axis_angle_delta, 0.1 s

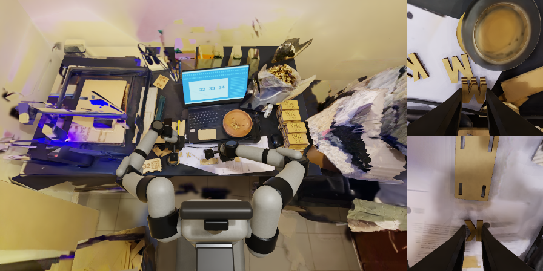R 388 -68 19, 1 1 -100, 98 22 1, 18. L 437 197 19, -2 0 -100, -5 100 0, 28. Camera -106 21 1218, 47 2 -88, 3 -100 -1

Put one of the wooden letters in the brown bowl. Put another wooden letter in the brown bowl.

right position: 0.2 -0.4 3.3; rotation: -0.77 0.01 -0.64 0.8; gripper: 0.0
left position: 0.2 0.0 3.4; rotation: 0.17 -0.85 -0.49 0.6; gripper: 0.0
